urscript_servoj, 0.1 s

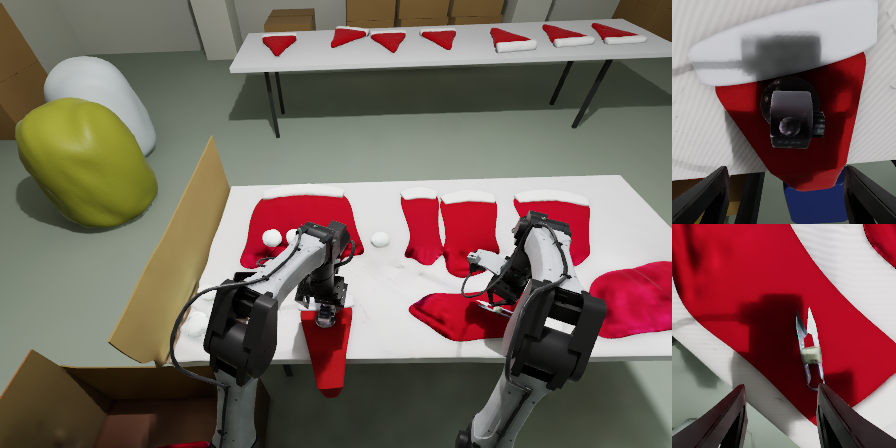R joints -25 110 95 -74 -5 -75, 341 -371 119, 5 7 -100, 77 -64 0, 46. L joints -26 115 98 -76 -1 -17, 334 66 101, -4 4 -100, -17 -99 -3, 72. Camera -105 8 852, 69 2 -72, -1 -100 -3
servoj([-0.4297, 1.9241, 1.6594, -1.2837, -0.0810, -1.3060]) # right
rq_move(136) # right
servoj([-0.4600, 2.0125, 1.7085, -1.3183, -0.0126, -0.2947]) # left
rq_move(68) # left

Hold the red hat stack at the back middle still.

servoj([-0.4413, 1.9939, 1.7078, -1.2674, -0.0429, -1.4147]) # right
rq_move(139) # right
servoj([-0.4653, 2.0246, 1.7571, -1.3244, -0.0050, -0.3083]) # left
rq_move(69) # left
